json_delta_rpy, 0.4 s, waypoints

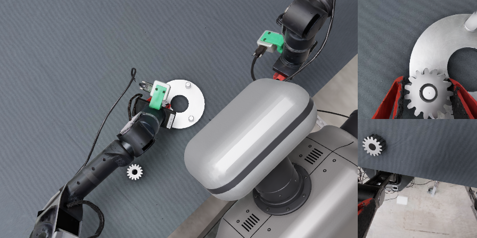R 175 -274 176, -20 2 -98, 18 -98 -6, 96. L 362 -5 25, 25 -50 -83, -90 -44 0, 42. Camera 151 125 1207, 12 -12 -99, -69 -72 0

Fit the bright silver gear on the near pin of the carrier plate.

{"right": {"position": {"x": -0.1, "y": 0.0, "z": -0.1}}, "left": {"position": {"x": 0.2, "y": -0.6, "z": -0.3}, "rotation": {"roll": 0.4, "pitch": 0.0, "yaw": 0.1}, "grip": 0.66}}
